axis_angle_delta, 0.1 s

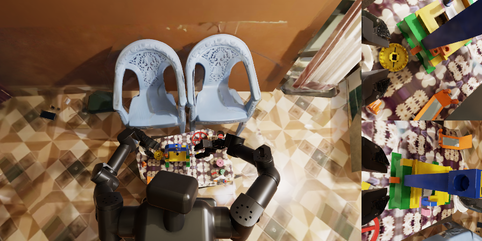R 407 -113 92, -5 65 -76, 100 9 2, 28. L 415 175 73, -19 -33 -92, -85 53 -1, 41. Camera 35 -27 1405, 43 2 -90, 2 -100 -1

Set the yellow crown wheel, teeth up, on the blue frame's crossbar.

right position: -0.1 -0.3 0.0; rotation: -0.91 0.38 0.14 0.5; gripper: 2.8
left position: 0.3 -0.1 -0.2; rotation: 0.43 -0.11 -0.90 5.5; gripper: 4.4
